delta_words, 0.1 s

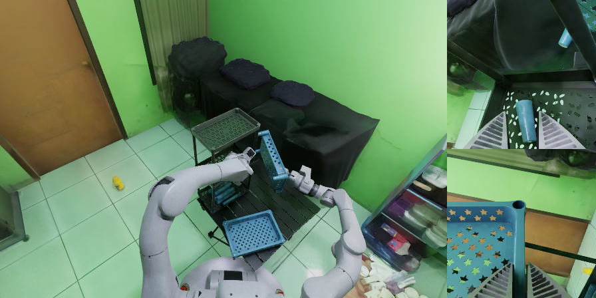R 279 957 803, -84 -6 54, 5 98 20, 13. L 80 896 813, -1 61 79, 69 58 -44, 34. Camera 1187, 2 72 70, 100 -2 0

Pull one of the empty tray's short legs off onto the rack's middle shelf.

R right 0 tipaway 0 close 13 L left 1 up 12 away 2 tipaway 0 open 2
